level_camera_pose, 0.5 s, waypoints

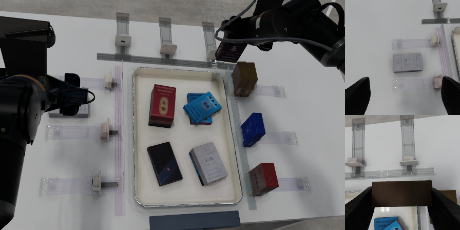R 272 527 506, -7 85 52, 100 7 3, 53. L -110 460 278, -3 77 63, 100 0 5, 72. Camera 719, 19 87 46, 98 -21 0
R568632376493585552600507503053 L472615319497577563600500505072

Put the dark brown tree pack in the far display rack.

R569630379496583556600500506048 L473615319497577563600500504071
